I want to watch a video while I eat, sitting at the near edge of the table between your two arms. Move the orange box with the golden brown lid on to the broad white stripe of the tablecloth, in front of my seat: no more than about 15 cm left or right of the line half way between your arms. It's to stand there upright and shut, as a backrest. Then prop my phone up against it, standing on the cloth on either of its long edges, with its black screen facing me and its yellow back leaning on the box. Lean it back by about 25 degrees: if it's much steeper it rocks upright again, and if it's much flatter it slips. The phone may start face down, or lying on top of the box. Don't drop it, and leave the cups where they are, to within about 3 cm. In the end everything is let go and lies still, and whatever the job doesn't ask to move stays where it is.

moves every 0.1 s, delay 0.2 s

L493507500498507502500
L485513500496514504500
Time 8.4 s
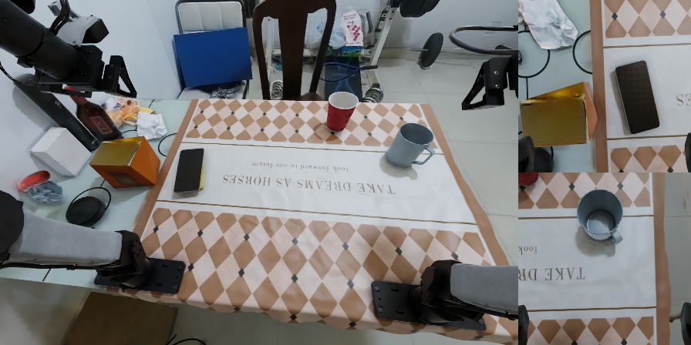C555 R596570331505589544599500489098 L420570351508589545599498486098

L480520500494521506500
L479524499493525506500
L482524497493528506500
L484523496493529505500
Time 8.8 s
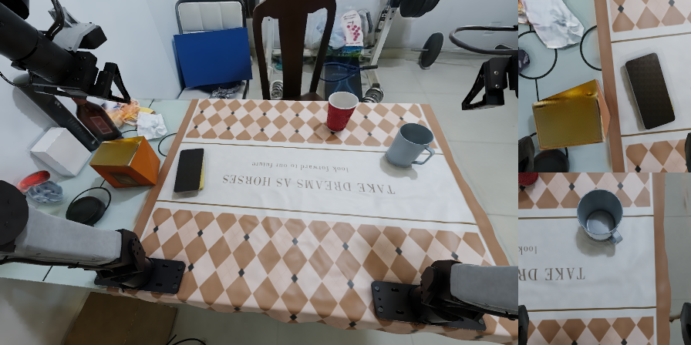C555 R596570331505589544599500489098 L414573352508591541597502477098

L484522495493530505500
L484522495493530505500
L484523494492530504500
L485523494492530504500
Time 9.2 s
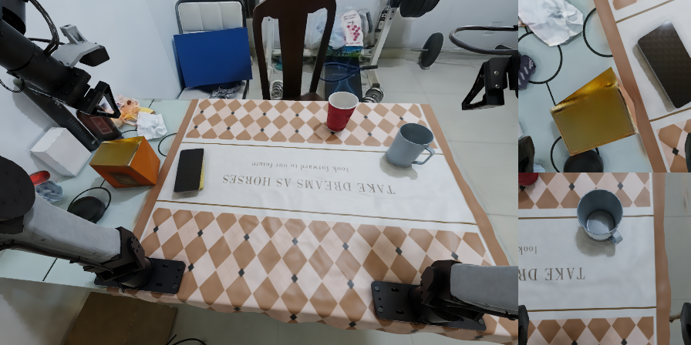C555 R596570331505589544599500489098 L406580352509594533589507455098

L485523494492530504500
L484522494492529504500
L482522493492529504500
L480522492492528505500
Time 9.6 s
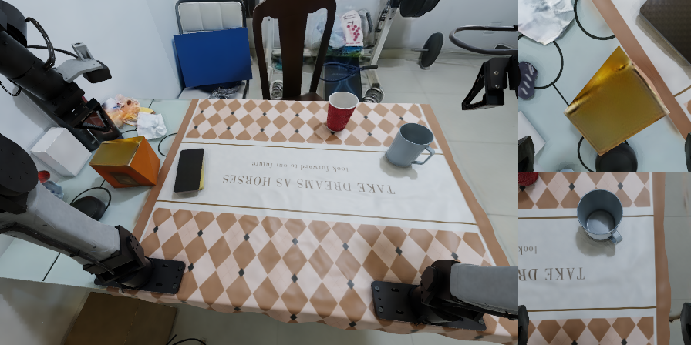C555 R596570331505589544599500489098 L398586353511596524574509433098

L479522492492528506500
L479521493492528506500
L478522494492528506500
L477522494492528506500
